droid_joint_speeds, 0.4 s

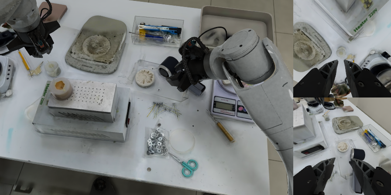R joints -43 -61 47 -88 9 54 56, 512 -13 125, 25 59 -77, 92 -40 0, 43. L joints 148 69 -89 -63 -31 -39 -35, 527 392 118, 9 9 -99, -71 70 0, 15. Camera 89 -2 770, 46 8 -89, 17 -99 0

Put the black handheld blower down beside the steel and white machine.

[-0.01, 0.00, 0.01, 0.14, -0.01, -0.11, -0.02, 0.01, 0.00, 0.00, 0.00, 0.00, 0.00, 0.00, 0.00, 0.80]
